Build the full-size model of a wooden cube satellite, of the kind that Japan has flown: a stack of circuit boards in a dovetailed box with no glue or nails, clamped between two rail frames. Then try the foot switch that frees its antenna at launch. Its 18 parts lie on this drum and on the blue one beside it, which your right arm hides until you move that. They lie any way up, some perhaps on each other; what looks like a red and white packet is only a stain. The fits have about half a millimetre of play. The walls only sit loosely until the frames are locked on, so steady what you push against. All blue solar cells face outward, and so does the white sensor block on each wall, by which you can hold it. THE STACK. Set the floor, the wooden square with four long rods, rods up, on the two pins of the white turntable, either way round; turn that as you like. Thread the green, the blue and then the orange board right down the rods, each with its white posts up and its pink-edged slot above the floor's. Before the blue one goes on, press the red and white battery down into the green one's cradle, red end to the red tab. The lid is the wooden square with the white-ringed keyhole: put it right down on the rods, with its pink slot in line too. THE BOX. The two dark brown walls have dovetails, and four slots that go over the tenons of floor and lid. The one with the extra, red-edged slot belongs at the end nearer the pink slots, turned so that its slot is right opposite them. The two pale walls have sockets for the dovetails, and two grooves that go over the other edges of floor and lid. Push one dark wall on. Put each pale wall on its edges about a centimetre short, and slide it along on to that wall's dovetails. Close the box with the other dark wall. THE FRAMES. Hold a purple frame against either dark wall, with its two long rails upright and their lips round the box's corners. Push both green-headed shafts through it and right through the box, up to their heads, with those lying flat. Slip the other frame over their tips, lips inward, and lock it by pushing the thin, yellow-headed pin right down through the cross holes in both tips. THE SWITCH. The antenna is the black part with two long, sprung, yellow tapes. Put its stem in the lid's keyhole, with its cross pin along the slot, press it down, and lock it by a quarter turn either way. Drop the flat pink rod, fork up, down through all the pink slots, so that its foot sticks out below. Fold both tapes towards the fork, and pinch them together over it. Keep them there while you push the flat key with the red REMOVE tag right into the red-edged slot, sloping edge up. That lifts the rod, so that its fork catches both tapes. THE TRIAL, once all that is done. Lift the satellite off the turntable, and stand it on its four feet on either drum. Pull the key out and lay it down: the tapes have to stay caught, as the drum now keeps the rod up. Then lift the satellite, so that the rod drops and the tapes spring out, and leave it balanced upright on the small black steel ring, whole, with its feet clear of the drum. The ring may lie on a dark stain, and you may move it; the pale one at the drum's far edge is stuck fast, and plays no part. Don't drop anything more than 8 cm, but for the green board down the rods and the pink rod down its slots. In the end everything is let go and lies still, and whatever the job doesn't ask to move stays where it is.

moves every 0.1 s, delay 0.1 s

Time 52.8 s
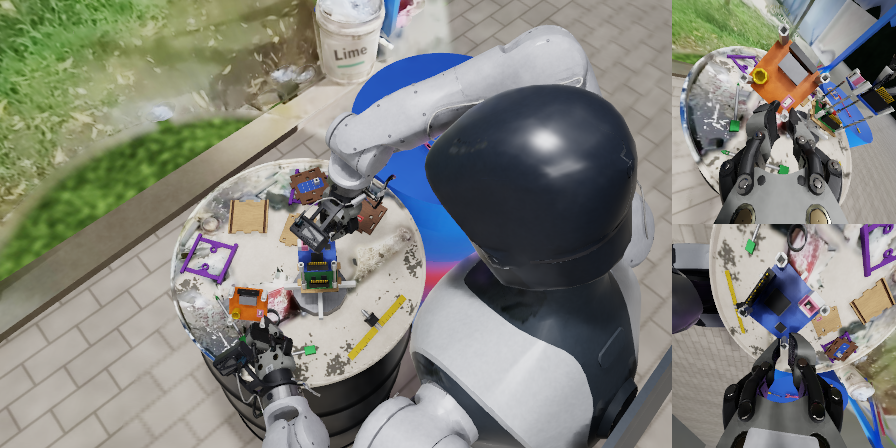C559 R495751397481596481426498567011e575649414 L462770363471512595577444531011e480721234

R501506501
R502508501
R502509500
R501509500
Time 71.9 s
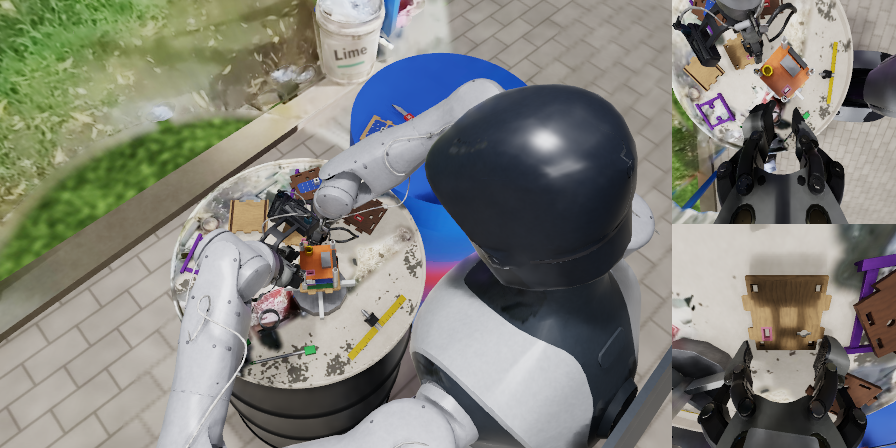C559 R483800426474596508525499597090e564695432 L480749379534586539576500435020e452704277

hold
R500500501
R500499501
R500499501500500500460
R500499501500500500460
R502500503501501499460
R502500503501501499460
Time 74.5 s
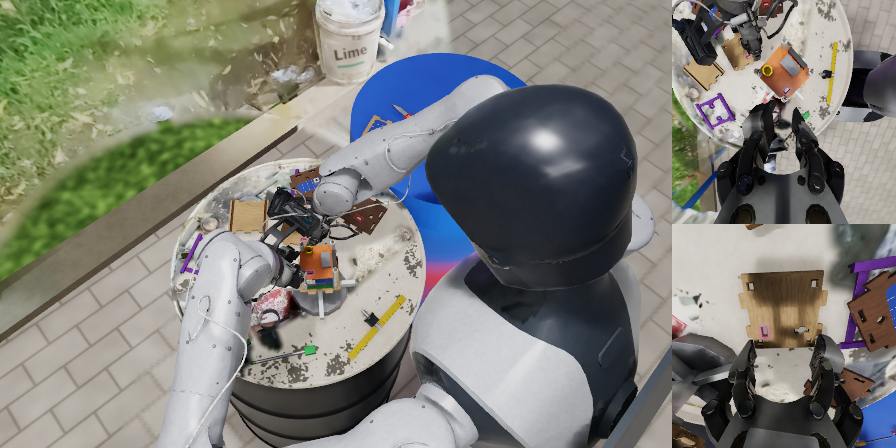C559 R484797426474596507524499597079e565692432 L480749379534586539576500435020e452705276

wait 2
R500490500 L496501502504496496500
R500480500 L491501505507492491500
R493457499501500504500 L484504505511487485500
R489441496502500508500 L479504508515483480500
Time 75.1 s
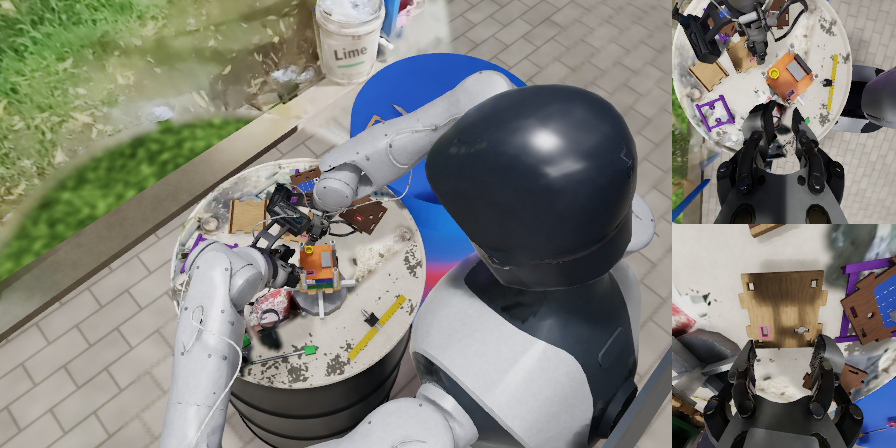C559 R483789426473596508525499597079e568688433 L478748382540575553582496443020e453707270

R482431493502498513500 L476507506514481478505
R479430491502498515500e525482509 L477508507514481478505
R467445486504497524500e521502512 L478508507515482479500
R456460479504496532500 L478508506515482479500
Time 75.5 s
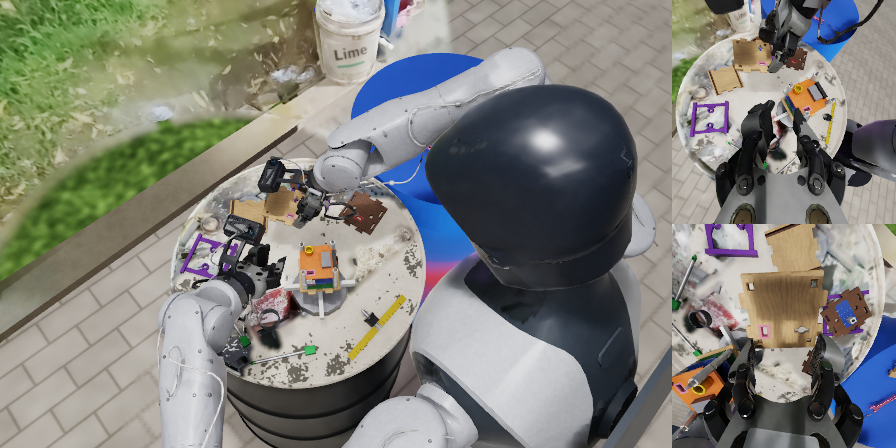C559 R475764423454588511523500597079e574681435 L469748386542549576591481462024e457710261

R459487473504495532500 L478509506514482478500
R458500473504495532500 L479509506515482478500
R471508476502496523500 L479509507515482478505
R479506481501497517500e492536499 L481509507515482477505
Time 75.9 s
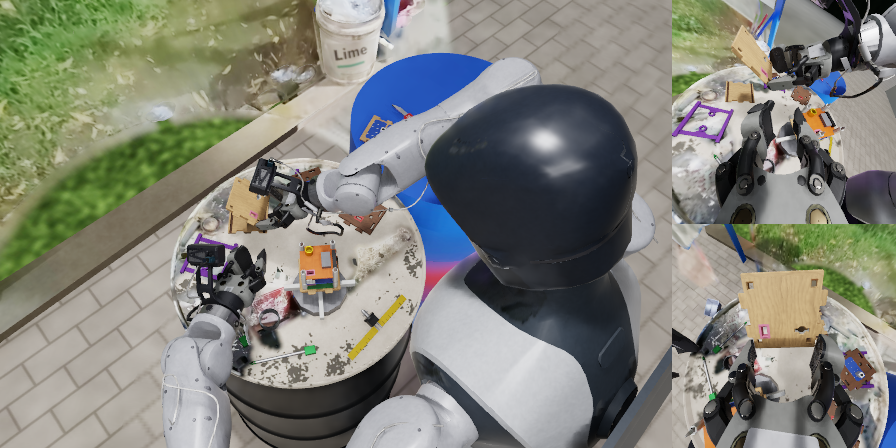C559 R457755415418556513517502599079e575691438 L459749390529516594589460479025e460716257

R488502489500499509500e496522499 L481508508515482477500e511532504
R498506495 L482509508515483478500e513535508
R499501498 L485507506512486482500
R499501498 L489507505508490487500
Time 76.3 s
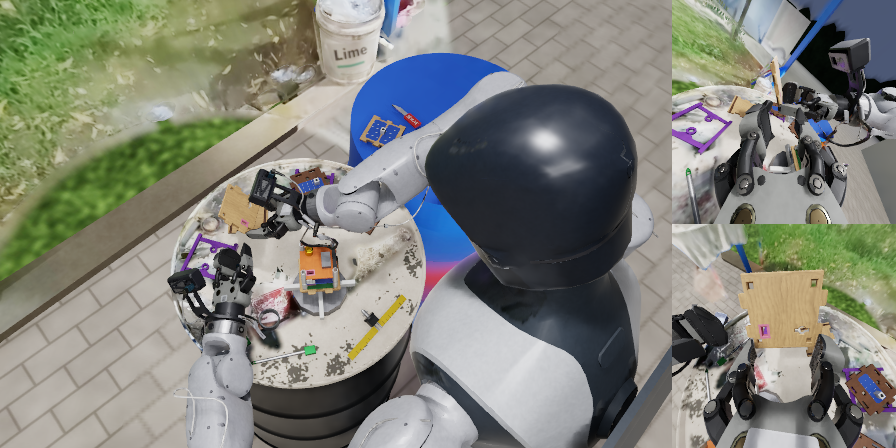C559 R452755412412546512515503599079e574699438 L449751393502486599575435490028e464727259

R500502498 L495502503505495493500
L500502501
hold
hold
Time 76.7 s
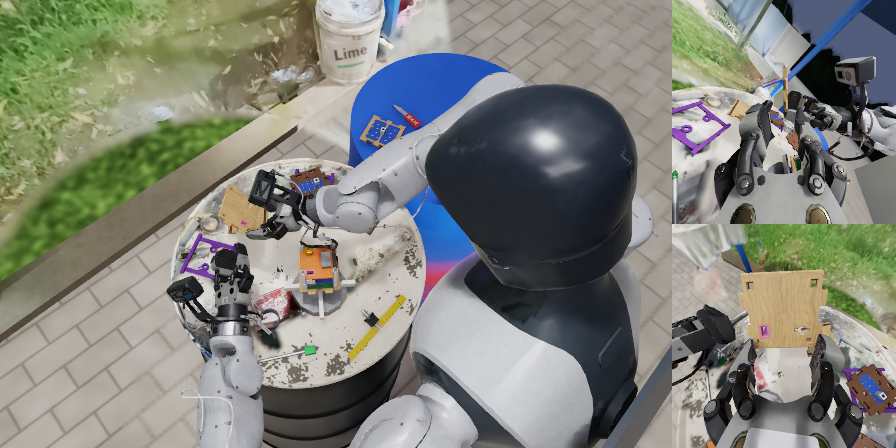C559 R452756411412546512515503599079e574699438 L448751394496482598572431490028e466731261

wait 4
L500498511
L499496522499500499500
L499493525
L499493522
L499495520
